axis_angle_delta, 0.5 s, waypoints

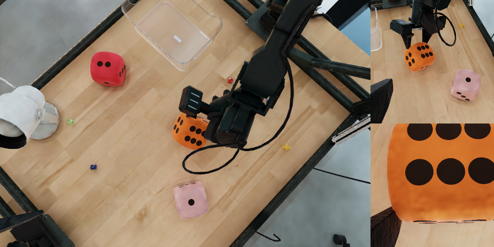R -58 -78 85, 28 43 -86, 80 39 45, 68. L -59 220 389, -18 -77 -62, -97 24 0, 80. Camera -105 21 705, 11 -10 -99, -71 -71 0

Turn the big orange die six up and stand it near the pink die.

right position: -2.5 4.2 -1.2; rotation: 0.39 0.78 -0.49 36.1; gripper: 5.8
left rotation: -0.99 0.16 -0.02 0.1
